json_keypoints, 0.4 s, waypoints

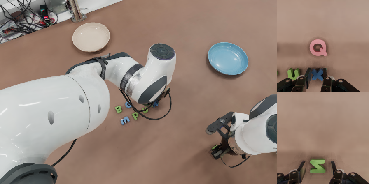R 16 -225 18, 0 0 -100, 5 -100 0, 51. L 309 -101 19, -1 1 -100, 2 -100 -1, 23. Camera 89 106 759, 37 -21 -91, -48 -88 1
{"right": {"points": [15.4, -224.4, 137.6, 14.1, -189.4, 17.5, 17.4, -260.2, 17.7]}, "left": {"points": [310.1, -102.8, 138.9, 309.8, -122.8, 18.7, 309.1, -79.7, 19.2]}}

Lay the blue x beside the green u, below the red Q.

{"right": {"points": [16.3, -223.6, 146.3, 15.2, -213.3, 26.3, 16.1, -233.6, 26.3]}, "left": {"points": [309.5, -102.6, 147.0, 309.8, -131.1, 26.9, 309.0, -73.7, 27.0]}}
